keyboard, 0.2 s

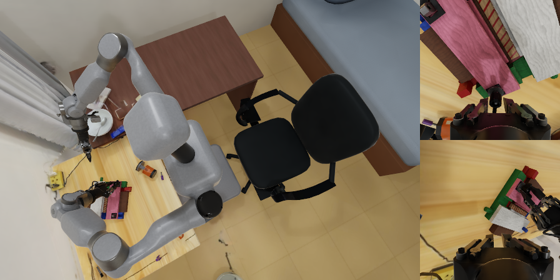R -634 1056 230, -5 72 -70, 57 -55 -61, 14. L -518 1145 115, 26 87 43, -87 1 49, 26. Camera 1188, 0 95 31, 100 0 0

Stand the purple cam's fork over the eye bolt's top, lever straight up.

R> x1 L> a1 r1 z10
